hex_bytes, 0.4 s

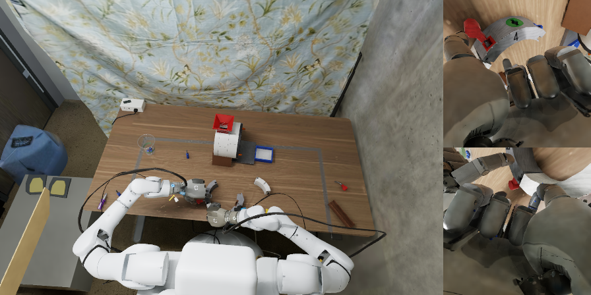R -18 1278 443, -9 71 70, 99 2 11, 0, tips -27 -168 227, -27 -172 226, -9 -152 134, 12 -153 130, 32 -157 124. L -86 1264 507, 10 96 27, 93 -19 32, 65, tips -61 132 229, -61 210 230, -23 155 128, -2 156 126, 18 164 119. Camera 1329, 1 84 54, 100 -1 0

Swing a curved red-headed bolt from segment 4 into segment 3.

800800800800800800FFF80080080080080080080080080080080080080080080080082C7EC8949CFAFB31F7EF7D67FC7EB8387FB800800800800800800800800800
